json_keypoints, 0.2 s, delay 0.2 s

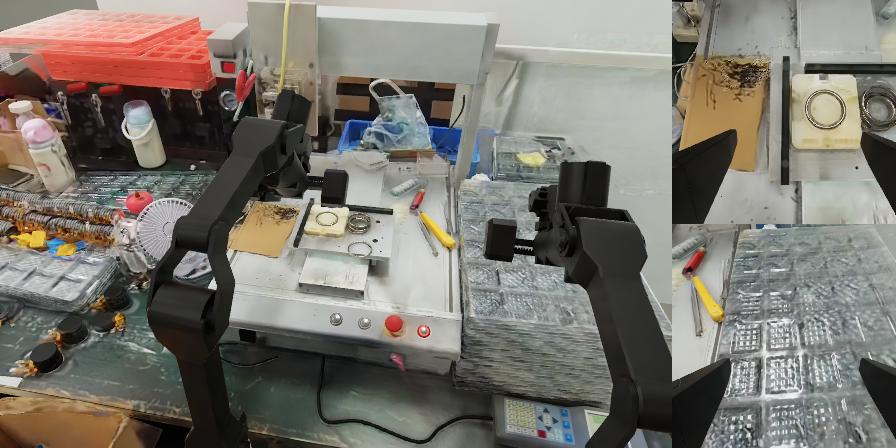R 346 -222 282, 75 -1 -66, -1 -100 0, 86. L 417 186 274, 58 -3 -81, 0 -100 3, 85. Camera -266 -5 778, 77 14 -62, 18 -98 0
{"right": {"points": [255.4, -220.5, 361.0, 346.4, -168.7, 282.0, 345.1, -274.7, 282.2]}, "left": {"points": [347.1, 188.9, 371.2, 416.8, 133.2, 275.2, 417.2, 238.4, 272.2]}}

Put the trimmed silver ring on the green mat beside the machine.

{"right": {"points": [255.3, -220.3, 360.9, 346.4, -168.5, 282.0, 345.1, -274.5, 282.2]}, "left": {"points": [403.0, 157.5, 352.3, 456.6, 104.0, 245.4, 456.0, 209.2, 244.1]}}
